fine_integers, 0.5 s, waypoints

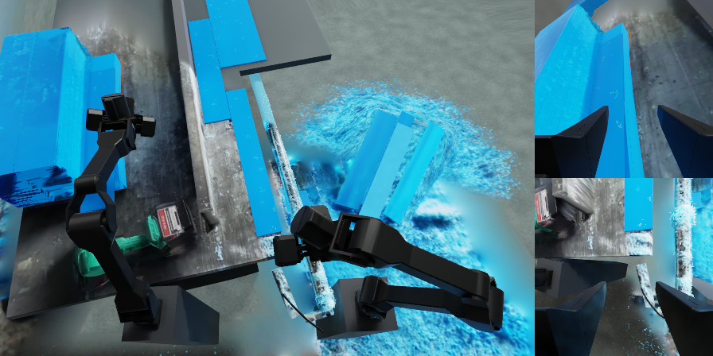R 102 -108 221, 25 39 -89, 17 -92 -36, 48. L 557 418 174, 75 42 -51, 16 -87 -47, 46. Camera -108 -42 953, 48 0 -88, -4 -100 -2
10180,-10777,22105,-27193,-1709,-3985,4777,55743,41764,17426,-23584,882,-11416,4630

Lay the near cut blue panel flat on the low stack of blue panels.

done
